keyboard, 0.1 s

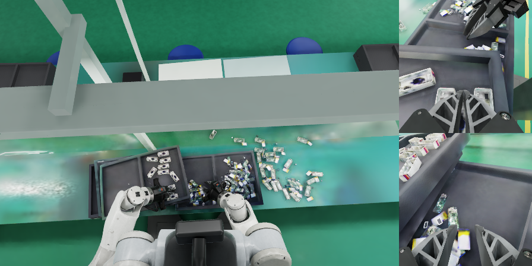R 24 1225 195, -58 64 51, 78 23 59, 26. L -133 1180 157, 62 76 20, 30 0 -95, 0. Camera 1315, 0 93 37, 100 0 0

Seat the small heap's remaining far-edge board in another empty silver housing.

L> a5 r8 s1
